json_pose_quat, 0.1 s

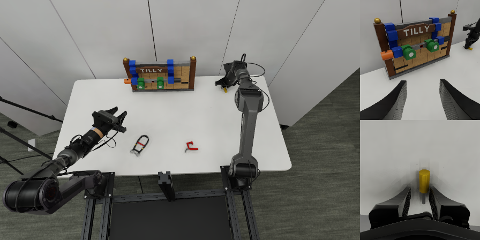R 539 -357 15, 24 7 -97, -20 98 2, 30. L 272 195 214, 83 -50 -25, -52 -85 0, 42. Camera -171 -48 936, 47 -2 -88, -5 -100 0
{"right": {"position": [0.539, -0.357, 0.015], "rotation": [0.122, -0.098, 0.988, 0.021], "gripper": 0.030}, "left": {"position": [0.272, 0.195, 0.214], "rotation": [0.166, 0.760, -0.214, 0.591], "gripper": 0.042}}

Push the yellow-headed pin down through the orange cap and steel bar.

{"right": {"position": [0.544, -0.356, 0.017], "rotation": [0.132, -0.102, 0.986, 0.013], "gripper": 0.018}}
